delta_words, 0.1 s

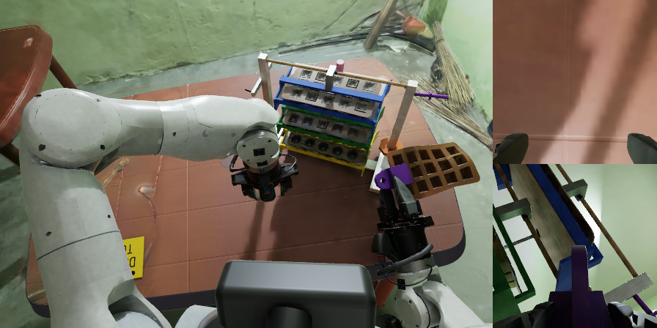R 219 671 375, -15 -39 91, 38 -87 -31, 32. L -49 738 410, -1 100 0, -99 -1 -11, 57. Camera 851, -12 82 56, 99 14 0

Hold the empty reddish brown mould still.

R right 65 up 52 away 44 tipaway 1 cw 14 tipleft 13 close 32 L right 0 tipaway 0 close 1
